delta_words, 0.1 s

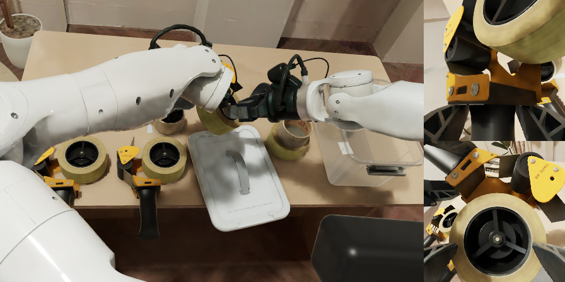R 160 626 545, -74 60 32, 61 36 71, 85. L 48 599 600, 0 70 71, -37 66 -65, 44. Camera 853, 14 81 57, 99 -17 0

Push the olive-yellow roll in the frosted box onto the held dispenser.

R right 8 up 20 near 5 tipaway 1 tipright 1 close 1 L left 2 down 4 near 1 tipnear 1 close 44
